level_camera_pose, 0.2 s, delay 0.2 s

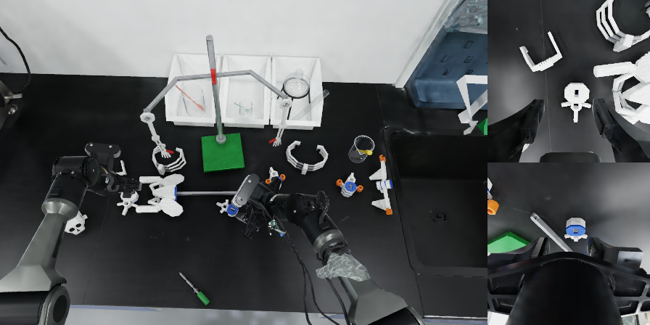R 10 769 284, -50 81 32, -47 6 -88, 46. L -331 762 331, -2 97 25, 100 4 -8, 58. Camera 839, 0 88 47, 100 0 0
R503692321450581532453506412046 L417690333498597525600504492058

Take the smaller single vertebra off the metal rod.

R501694320447581525458500409047 L420692332500598522599502490058
